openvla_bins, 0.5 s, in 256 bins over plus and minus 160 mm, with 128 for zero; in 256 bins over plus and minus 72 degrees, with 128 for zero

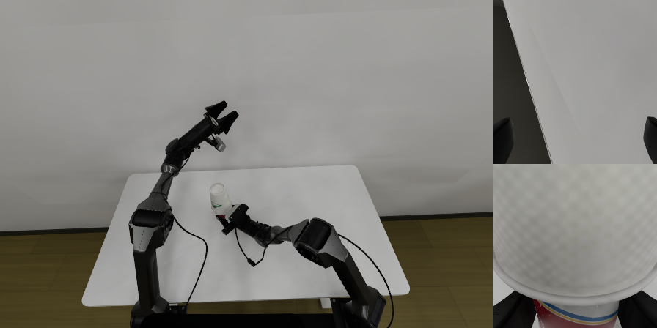R -95 202 923, -75 -26 61, 61 -62 49, 57. L -60 -183 743, 78 -63 -2, -40 -52 75, 98. Camera 923, -3 -63 -78

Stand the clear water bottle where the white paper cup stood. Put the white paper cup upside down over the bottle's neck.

126 135 135 127 128 128 136 128 128 128 128 128 128 255
